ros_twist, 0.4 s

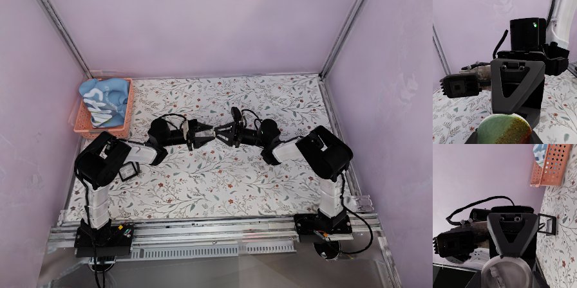R 323 -21 183, 18 98 8, 15 5 -99, 42. L 322 2 180, 6 -100 5, -99 -7 -15, 42. Camera -180 9 995, 49 -3 -87, -5 -100 0

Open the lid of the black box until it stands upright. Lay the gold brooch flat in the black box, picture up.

right_twist: {linear: {x: 0.000, y: 0.000, z: 0.000}, angular: {x: 0.00, y: 0.00, z: 0.00}}
right_gripper: {position: 0.062}
left_twist: {linear: {x: 0.000, y: 0.000, z: 0.002}, angular: {x: 0.00, y: 0.00, z: 0.00}}
left_gripper: {position: 0.038}
